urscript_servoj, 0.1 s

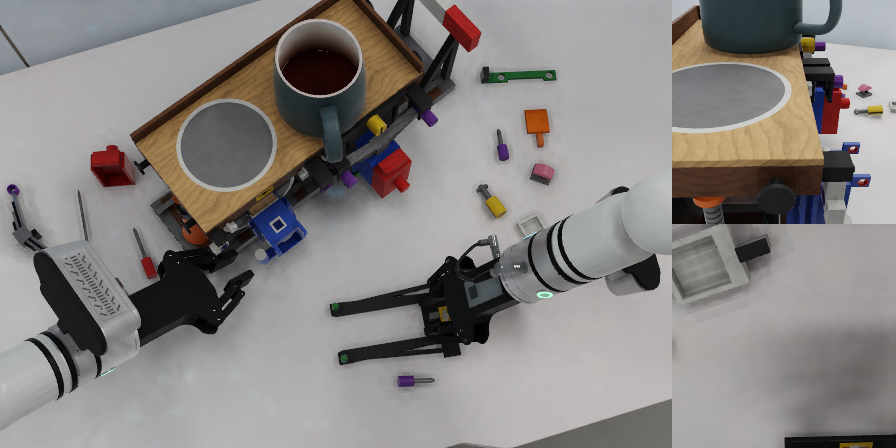R joints 39 80 -153 -71 -71 -37 -72, 309 -139 21, 6 50 -87, -99 12 0, 26. L joints -28 -107 110 41 66 52 -74, 405 46 61, 32 -79 -52, -93 -37 -1, 22. Camera 166 10 922, 28 -9 -96, -29 -96 0
servoj([0.6826, 1.3947, -2.6751, -1.2474, -1.2399, -0.6402, -1.2648]) # right
rq_move(150) # right
servoj([-0.4933, -1.8663, 1.9207, 0.7203, 1.1525, 0.9046, -1.2860]) # left
rq_move(166) # left

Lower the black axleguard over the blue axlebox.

servoj([0.6821, 1.3952, -2.6751, -1.2474, -1.2411, -0.6402, -1.2648]) # right
rq_move(154) # right
servoj([-0.5649, -1.9181, 1.8976, 0.5934, 1.1324, 0.9219, -1.2235]) # left
rq_move(171) # left
